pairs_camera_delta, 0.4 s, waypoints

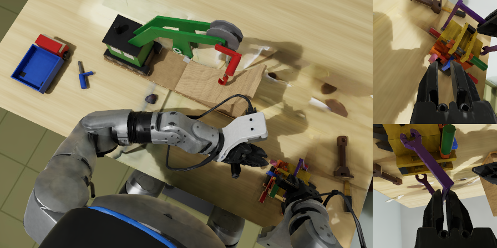R 214 111 585, 15 -38 91, -87 -50 -7, 5. L 166 75 628, 87 30 40, 1 80 -60, 15. Camera 712, 0 -21 -98

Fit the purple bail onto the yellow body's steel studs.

R: position x=+2 y=+6 z=+10 rotation rx=+1.0 ry=+0.1 rz=-0.8 grip=-5 | L: position x=+0 y=+0 z=+0 grip=+1
